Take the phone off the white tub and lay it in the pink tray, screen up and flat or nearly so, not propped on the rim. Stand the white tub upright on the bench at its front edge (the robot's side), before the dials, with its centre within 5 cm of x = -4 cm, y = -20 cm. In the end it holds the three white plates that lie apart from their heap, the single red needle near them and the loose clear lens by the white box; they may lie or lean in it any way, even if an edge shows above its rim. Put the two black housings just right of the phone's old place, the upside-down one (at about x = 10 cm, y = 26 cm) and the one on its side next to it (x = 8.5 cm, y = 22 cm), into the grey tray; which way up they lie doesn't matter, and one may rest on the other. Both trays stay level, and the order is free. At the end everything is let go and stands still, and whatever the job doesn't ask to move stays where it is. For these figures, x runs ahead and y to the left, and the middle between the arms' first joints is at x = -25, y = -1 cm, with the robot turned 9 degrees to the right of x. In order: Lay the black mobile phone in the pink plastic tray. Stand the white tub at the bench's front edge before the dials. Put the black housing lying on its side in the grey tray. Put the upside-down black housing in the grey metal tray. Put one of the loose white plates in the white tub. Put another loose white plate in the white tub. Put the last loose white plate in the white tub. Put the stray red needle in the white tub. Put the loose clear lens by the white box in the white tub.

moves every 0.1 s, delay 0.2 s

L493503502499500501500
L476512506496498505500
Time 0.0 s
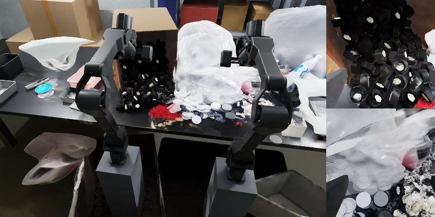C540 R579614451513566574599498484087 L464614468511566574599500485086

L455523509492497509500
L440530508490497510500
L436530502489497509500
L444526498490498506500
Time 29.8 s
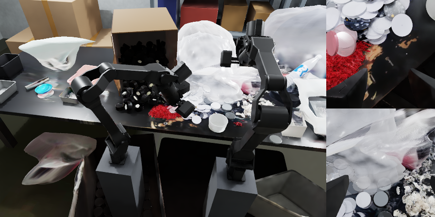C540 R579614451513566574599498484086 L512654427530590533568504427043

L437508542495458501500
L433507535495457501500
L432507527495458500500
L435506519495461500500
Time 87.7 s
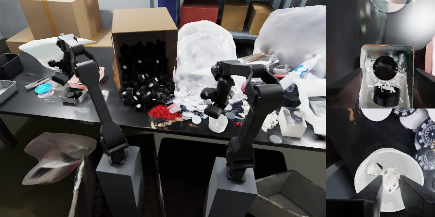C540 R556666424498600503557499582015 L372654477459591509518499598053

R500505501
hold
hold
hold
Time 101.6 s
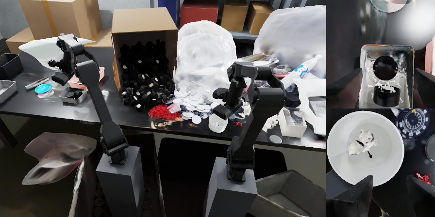C540 R570665422498600504576498565035 L372654477459591509518499598054

R555504489502527501500
R556504484502528501500
R555505478502528501500
R551505474501526501500
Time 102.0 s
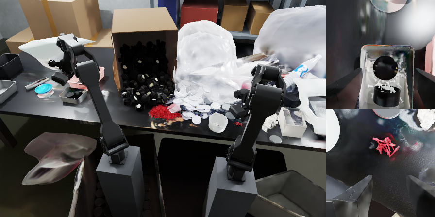C540 R591666419499600507594498535035 L372654477459591509518499598054

R546504472501524500500
R539503472502522500500
R531503474502518500500
R522503479501513500500
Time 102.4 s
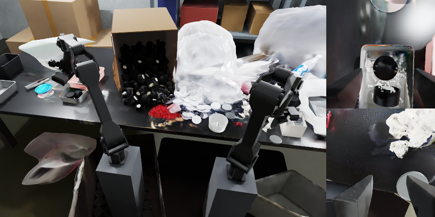C540 R611668409502600509600498500035 L372654477459591509518499598054

R512502487500508500500
R504501495500503501500
hold
hold
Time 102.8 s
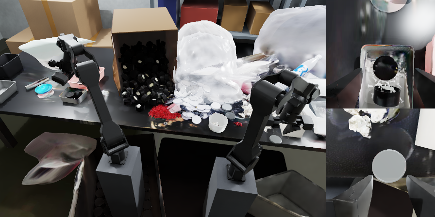C540 R619669402504599510599498484035 L372654477459591509518499598054

hold
hold
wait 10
R501504501500503500526
R501508503500506500526
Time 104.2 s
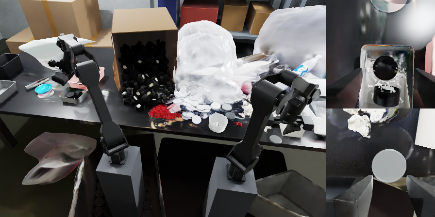C540 R619669402503599510599499483035 L372654477459591509518499598054

R502508503500507500514
R501507501500504500500
R501507501
R501507500500501500500
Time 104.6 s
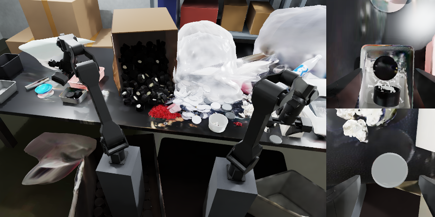C540 R619671403503599510597499477062 L372654477459591509518499598054

R501506501500502500500
R501505500
R500505500
R500505500
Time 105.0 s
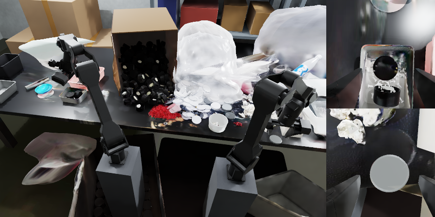C540 R619674403503599510597499476062 L372654477459591509518499598054

R500505500
R501505500
R500504500
R500504500
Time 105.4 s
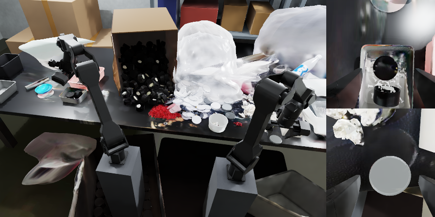C540 R619676403503599510597499474062 L372654477459591509518499598054

R500504500
R500505500
R500505500
R501504500
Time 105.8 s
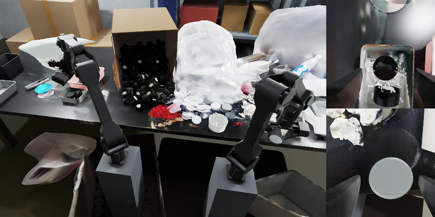C540 R619677403503599510597499475062 L372654477459591509518499598054

R500504500
R500503500
hold
hold
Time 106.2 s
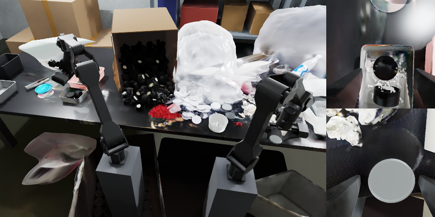C540 R619679403503599510597499475062 L372654477459591509518499598054

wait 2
R501500500500500500495
R500499500500500500495
R500499500500500500490
R500500500500500500490
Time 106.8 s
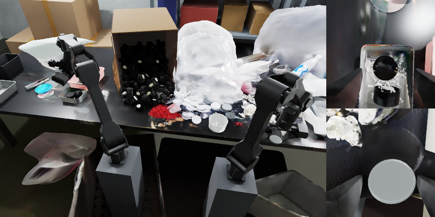C540 R619680403503599510597499475056 L372654477459591509518499598054

R501500500500500499490
R500500500500500500490
R500500499500500500495
R500500500500500500490
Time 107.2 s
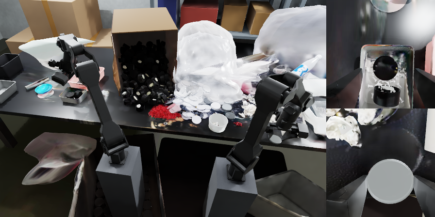C540 R619680403504599510597499475046 L372654477459591509518499598054

R500500500500500500495
R500500500500500500495
R500500500500500500495
R500500500500500500505
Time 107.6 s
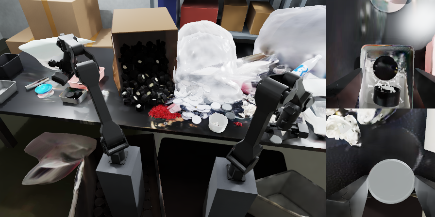C540 R619680403504599510597499475044 L372654477459591509518499598054

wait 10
R500491499
R500471495
R498455491
R496460491
R497481496
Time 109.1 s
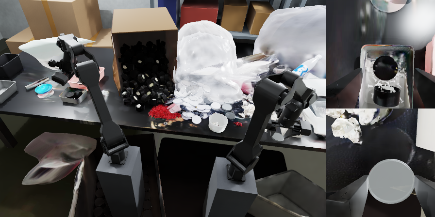C540 R620672402504599510597499474044 L372654477459591509518499598054

R499496499
hold
hold
hold
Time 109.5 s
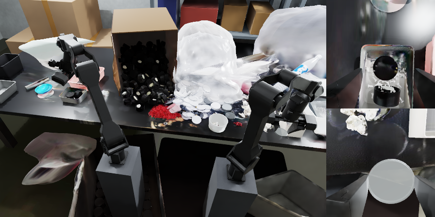C540 R619665400504599510597499475044 L372654477459591509518499598054

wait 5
R497501502500499500500
R492500509500497500500
R483500518499493500500
R474499525499490500500
R466498530499487500500
R458498531499485501500
R451498530499483500500
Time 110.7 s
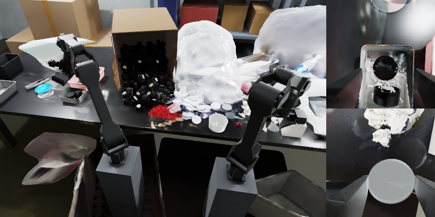C540 R611665408502600509599499486044 L372654477459591509518499598054

R446498528500482500500
R442498523499482500500
R442499517499482500500
R443498511499483500500
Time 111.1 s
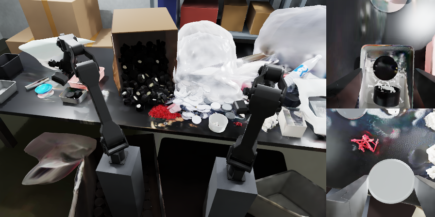C540 R591664419500600509599499510044 L372654477459591509518499598054

R447498505499484500500
R453499501499486499500
R462499498500488499500
R472499497500491500500
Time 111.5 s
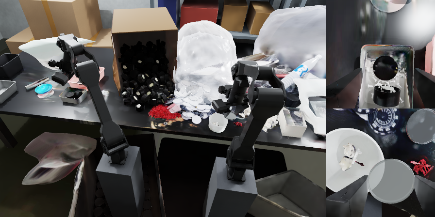C540 R571664423498600507595500531044 L372654477459591509518499598054

R483499497500495500500
R493499499
hold
hold
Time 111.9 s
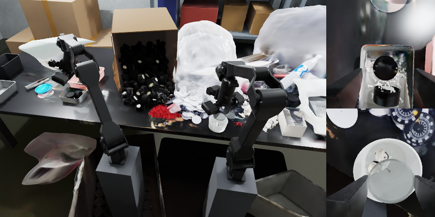C540 R559663422498600506590499543044 L372654477459591509518499598054

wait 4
R500508501
R500523500
R500528499
R501516499
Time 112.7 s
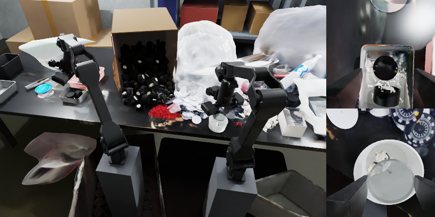C540 R559665422498600506590499543044 L372654477459591509518499598054

R501504500
hold
hold
hold
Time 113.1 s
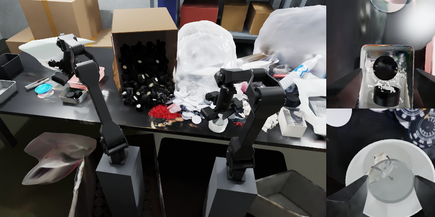C540 R559671422498600506590499543044 L372654477459591509518499598054

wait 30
R500494500500500500514
R500489500500500500509
R500486500
R500487500500500500495
R500487500500500500505
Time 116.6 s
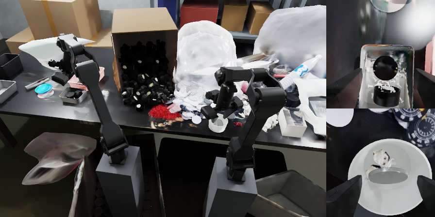C540 R559669422498600506590499543053 L372654477459591509518499598054

R500486500
R500486500
R500486500
R500486500
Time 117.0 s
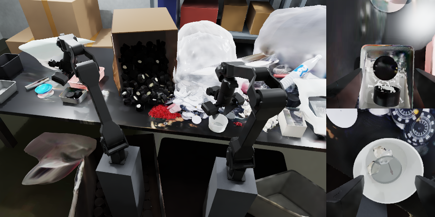C540 R559663422498600506590499543054 L372654477459591509518499598054

R500486499
R500487499
R500487500
R500492501
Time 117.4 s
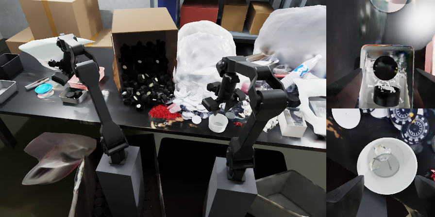C540 R559658422498600506590499543054 L372654477459591509518499598054

R500497500
hold
hold
hold
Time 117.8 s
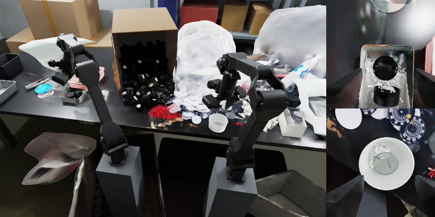C540 R559655422498600506590499543054 L372654477459591509518499598054

hold
hold
hold
hold
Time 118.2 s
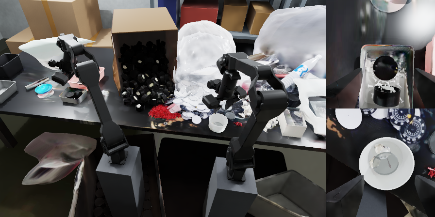C540 R559655422498600506590499543054 L372654477459591509518499598054

hold
hold
hold
hold
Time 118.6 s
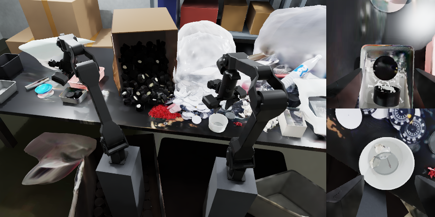C540 R559655422498600506590499543054 L372654477459591509518499598054

hold
hold
hold
hold
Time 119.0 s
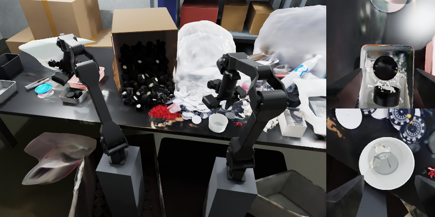C540 R559655422498600506590499543054 L372654477459591509518499598054

done
